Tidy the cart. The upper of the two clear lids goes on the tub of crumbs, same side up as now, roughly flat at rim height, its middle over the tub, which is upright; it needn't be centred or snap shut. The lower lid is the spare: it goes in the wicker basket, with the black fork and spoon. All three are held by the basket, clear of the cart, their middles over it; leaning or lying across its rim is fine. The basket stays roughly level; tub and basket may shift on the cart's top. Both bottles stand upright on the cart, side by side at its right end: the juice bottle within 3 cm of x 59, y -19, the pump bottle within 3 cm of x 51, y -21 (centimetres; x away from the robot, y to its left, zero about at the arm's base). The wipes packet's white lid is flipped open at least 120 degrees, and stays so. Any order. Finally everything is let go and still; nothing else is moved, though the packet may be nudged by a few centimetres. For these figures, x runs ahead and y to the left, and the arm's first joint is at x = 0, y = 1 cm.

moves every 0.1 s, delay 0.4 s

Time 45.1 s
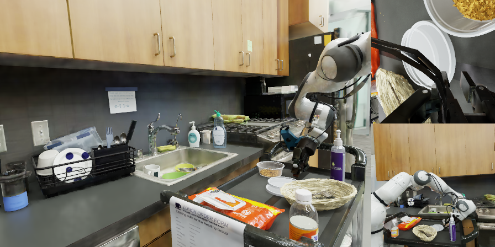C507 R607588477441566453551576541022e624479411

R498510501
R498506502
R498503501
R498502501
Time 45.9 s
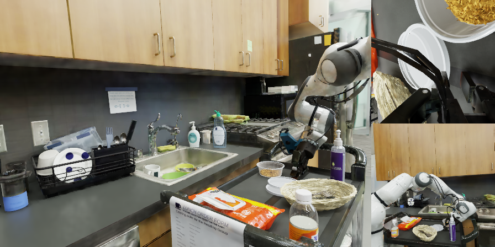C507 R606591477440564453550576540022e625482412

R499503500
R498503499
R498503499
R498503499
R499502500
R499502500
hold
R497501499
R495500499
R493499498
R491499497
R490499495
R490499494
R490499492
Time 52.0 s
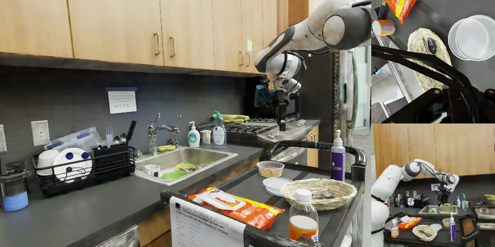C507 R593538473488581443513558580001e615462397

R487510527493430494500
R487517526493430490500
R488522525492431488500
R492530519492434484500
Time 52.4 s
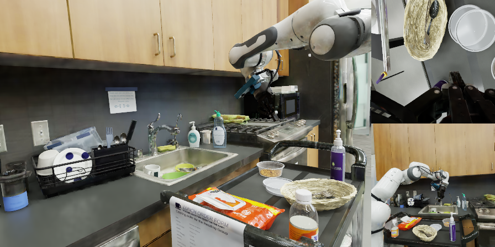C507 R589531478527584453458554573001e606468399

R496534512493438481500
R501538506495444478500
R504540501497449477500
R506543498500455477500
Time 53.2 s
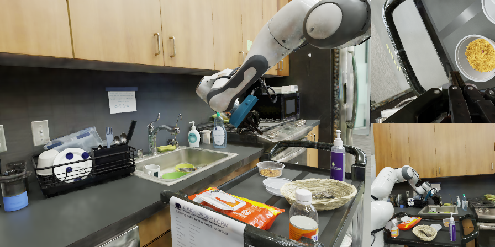C507 R578547492575564519437577489001e592464386

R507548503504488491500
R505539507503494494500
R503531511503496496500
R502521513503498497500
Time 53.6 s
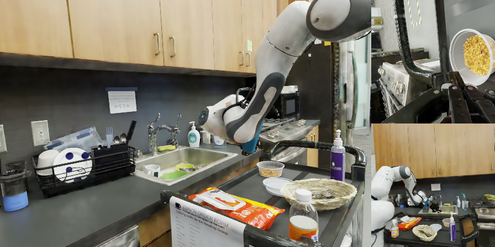C507 R578563490574547548460588475001e590462382

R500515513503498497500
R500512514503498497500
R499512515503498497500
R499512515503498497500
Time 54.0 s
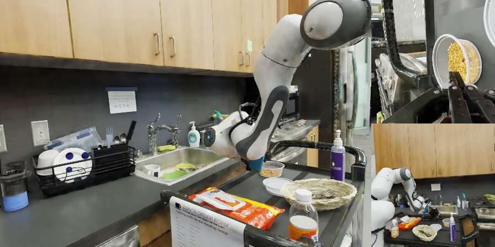C507 R580576488572544553465590473001e587465383

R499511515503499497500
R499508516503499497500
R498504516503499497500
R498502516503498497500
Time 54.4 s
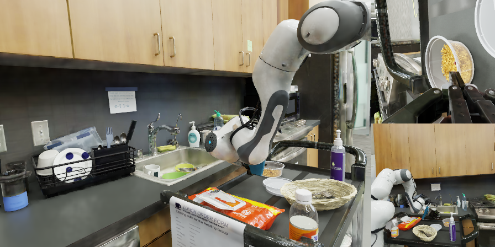C507 R580580488572544554465590473001e586467383

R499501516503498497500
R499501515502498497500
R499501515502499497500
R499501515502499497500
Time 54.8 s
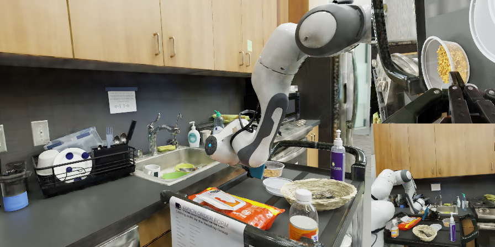C507 R580582488572544554465590473001e585469384

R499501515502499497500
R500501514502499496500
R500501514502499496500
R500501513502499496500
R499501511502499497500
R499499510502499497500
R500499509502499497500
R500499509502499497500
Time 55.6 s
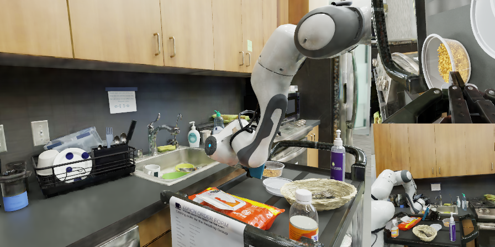C507 R580582489572544554465590474001e584469384

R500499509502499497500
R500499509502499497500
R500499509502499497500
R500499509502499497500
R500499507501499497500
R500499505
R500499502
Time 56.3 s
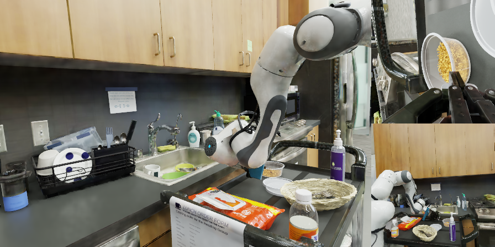C507 R580582489572543554465590474001e584470385

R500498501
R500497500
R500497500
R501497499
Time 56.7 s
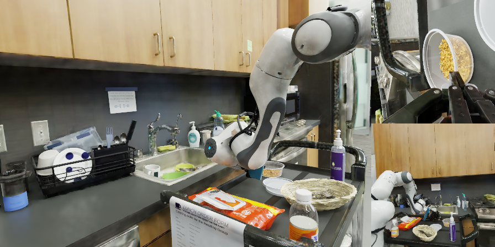C507 R580583491572542556467591475001e583471385

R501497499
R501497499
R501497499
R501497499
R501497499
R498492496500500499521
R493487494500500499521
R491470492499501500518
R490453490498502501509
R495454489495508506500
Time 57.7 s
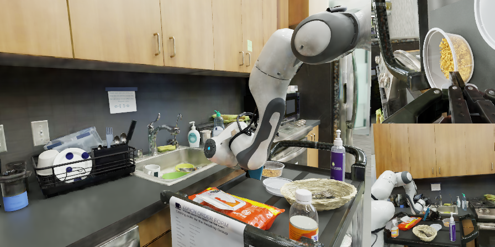C507 R580582491572541556467591475002e583472385

R500461487492514511500
R505476486488526518500
R508488487487535523500
R510497489488544527500
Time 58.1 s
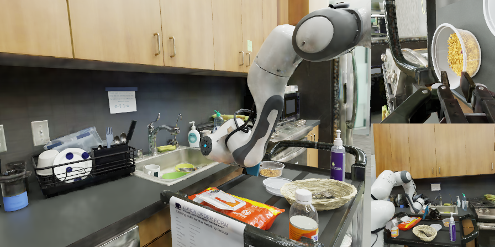C507 R577576491573539556469592477022e583470384

R511501491491550528500
R511505492495555527500
R510508493499559524500
R510510493502563519500
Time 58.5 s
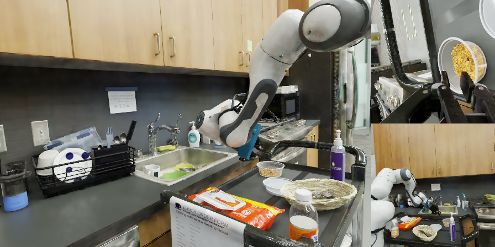C507 R578567487577554533449584482022e587466384

R509509493504565515500
R510508493505566511500
R512506494505567508500
R513503493504567505500
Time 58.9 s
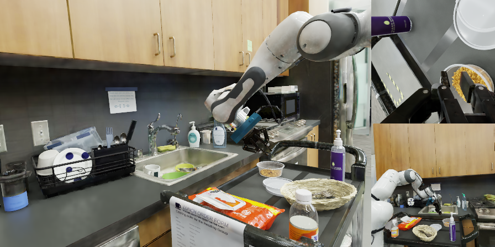C507 R585565484567574489428568515022e593471393

R514501493502568503500
R514499492499568502500
R513497492497568501500
R511497491493567502500
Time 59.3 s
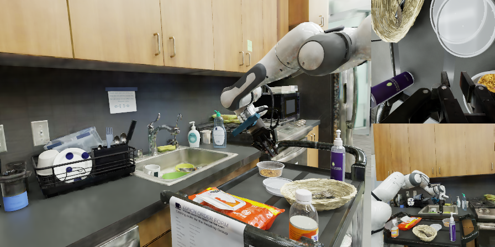C507 R591568481539581457448558562022e601477402

R510496488490567503500
R507493487486564507500
R504490487485562510500
R500495490487551511500
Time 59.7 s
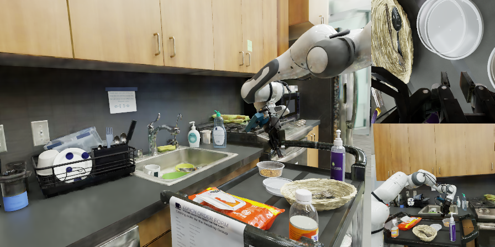C507 R597569480503582443498557582022e611477407

R498502492489542511500
R494518493493529508500
R491532494496519505500
R490539496498512503500
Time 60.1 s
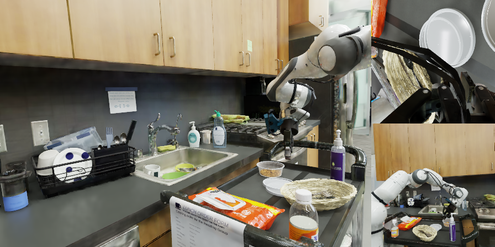C507 R601570478463573442540568561022e621475408

R489542499499508503500
R491537502500506502500
R493531504501505503500
R495521505502504503500
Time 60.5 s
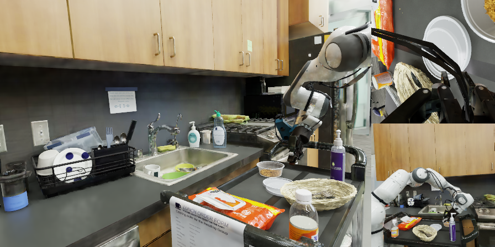C507 R603577476445566449549575543022e626474408

R496513507502504503500
R496508508503504503500
R496506509503503504500
R496505508503503504500
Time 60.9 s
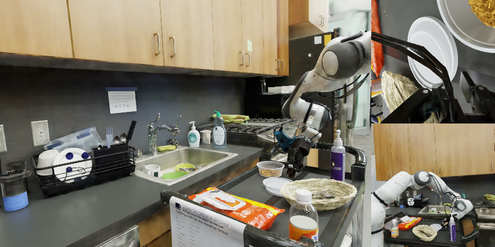C507 R601589474444565449551576540022e625478411

R496507508503503504500
R496507508502504504500
R496507508502504503500
R496506508502504503500
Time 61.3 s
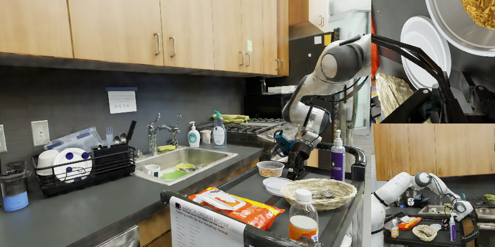C507 R601592474444565449552576540021e625480411

R496507508502503503500
R496507508502503503500
R496507508502503503500
R496506508502503503500
R496507508502503503500
R497506507502503503500
R497506507502503502500
R497507507502502502500
R497507506502502502500
